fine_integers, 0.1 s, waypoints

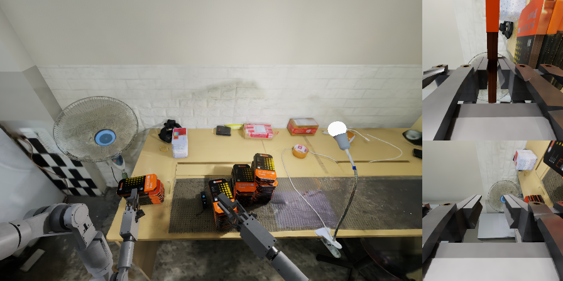R 451 -40 337, 78 63 1, 0 1 -100, 33. L 599 361 157, 98 17 1, 2 -3 -100, 14. Base. Camera 103 0 920, 76 0 -65, 0 -100 0
45051,-3995,33718,-14505,6931,-6940,3284,59887,36120,15665,-12998,10492,-11128,1354,0,0,0

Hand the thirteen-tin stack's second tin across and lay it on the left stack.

48050,-4999,33718,-14383,7641,-7549,3396,59944,36099,15669,-13007,10539,-11197,0,0,0,0
